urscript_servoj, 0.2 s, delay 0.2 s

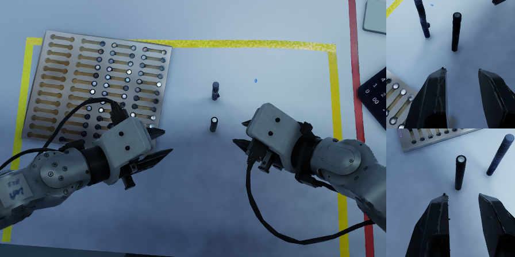R joints -31 -59 34 -26 49 39 20, 262 -60 94, 33 69 -64, 89 -45 -2, 25. L joints -74 86 -100 -30 -67 0 -3, 244 64 103, 38 -73 -57, -89 -46 1, 25. Camera 155 -1 689, 19 3 -98, 3 -100 -3
servoj([-0.5476, -1.0287, 0.5850, -0.4457, 0.8593, 0.6850, 0.3459]) # right
rq_move(177) # right
servoj([-1.2847, 1.4982, -1.7423, -0.5157, -1.1632, -0.0050, -0.0538]) # left
rq_move(175) # left

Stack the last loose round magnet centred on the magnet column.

servoj([-0.3781, -1.1295, 0.5085, -0.4445, 0.8325, 0.4759, 0.4302]) # right
rq_move(174) # right
